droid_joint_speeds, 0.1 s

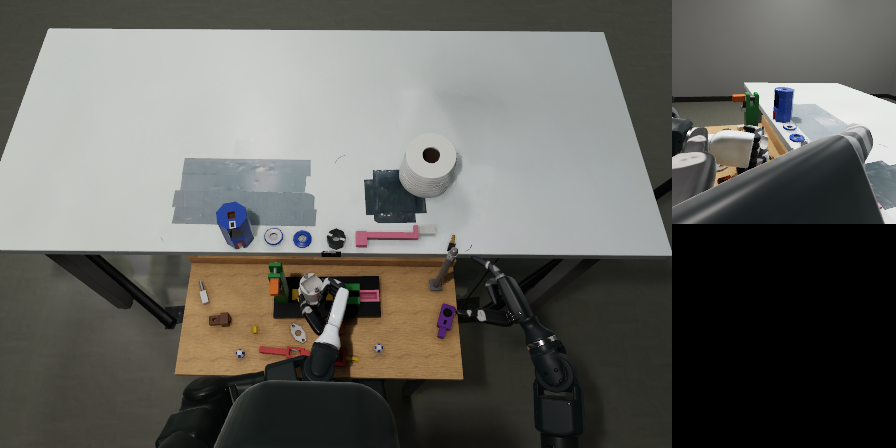R joints -10 -42 -7 -5 11 -5 23, 422 -280 198, 30 95 2, 95 -30 8, 97, tips -13 46 193, -3 161 188, -19 101 133, -40 110 125, -61 122 120. L joints -37 8 -70 7 141 -6 -57, 461 36 4, 55 65 -53, 67 -72 -17, 57, tips 62 79 160, 54 168 157, 50 112 118, 72 114 107, 94 120 97. Camera 77 -37 1145, 44 2 -90, 5 -100 0

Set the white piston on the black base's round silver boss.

[0.00, 0.00, 0.00, 0.00, 0.00, 0.00, 0.00, 0.00, 0.000, 0.000, 0.000, 0.000, 0.000, 0.000, 0.000, 0.000, 0.000, 0.000, 0.000, 0.000, 0.000, 0.000, 0.000, -0.01, -0.01, 0.00, -0.02, -0.03, -0.09, -0.03, 0.64, 0.000, 0.000, 0.000, 0.000, 0.000, 0.000, 0.000, 0.000, 0.000, 0.000, 0.000, 0.000, 0.000, 0.000, 0.000]
